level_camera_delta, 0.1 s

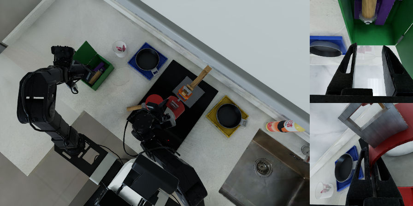R 49 708 121, 59 35 72, 39 66 -64, 4. L -308 787 297, 30 87 39, -79 0 62, 30. Camera 900, 0 99 17, 100 0 0

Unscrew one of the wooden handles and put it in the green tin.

R500500500500500500496 L500498501501501500499
